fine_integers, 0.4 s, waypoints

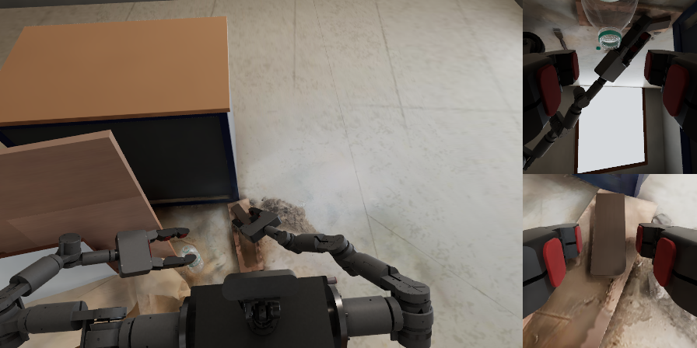R 615 58 45, 58 39 -72, 55 -83 -1, 99. L 382 299 301, 24 -83 -51, 97 25 5, 106. Camera -98 4 1619, 53 -3 -85, -7 -100 -1
61529,5833,4451,-26121,-7793,-10479,9900,38188,29891,30130,13614,17160,-7220,10600

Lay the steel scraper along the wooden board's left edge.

61559,5965,4802,-26008,-8197,-10432,10598,38188,29896,30125,13613,17163,-7220,10597
